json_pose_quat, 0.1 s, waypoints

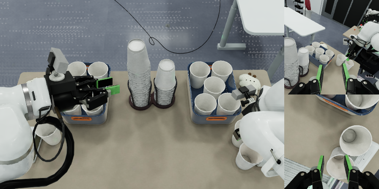R 410 -347 174, 12 10 -99, 41 -91 -4, 47. L 427 85 455, 42 -87 -26, -81 -48 33, 44. Camera 0 -4 1058, 55 1 -83, 0 -100 -2
{"right": {"position": [0.410, -0.347, 0.174], "rotation": [0.036, -0.975, -0.209, -0.071], "gripper": 0.047}, "left": {"position": [0.427, 0.085, 0.455], "rotation": [0.409, 0.733, -0.302, 0.452], "gripper": 0.044}}

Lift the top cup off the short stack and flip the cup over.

{"right": {"position": [0.437, -0.322, 0.184], "rotation": [0.060, -0.963, -0.236, -0.115], "gripper": 0.084}, "left": {"rotation": [0.410, 0.735, -0.300, 0.450]}}
